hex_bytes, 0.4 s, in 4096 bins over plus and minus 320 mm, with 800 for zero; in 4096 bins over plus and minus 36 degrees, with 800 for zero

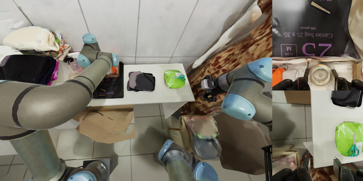R 392 535 280, -2 96 26, -2 -26 96, 46. L -255 721 552, -1 100 1, -100 0 -7, 41. Camera 798, 3 89 46, 100 -3 0

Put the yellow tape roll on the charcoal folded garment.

8008008008008008007B08097FE79280C8027FFFC3
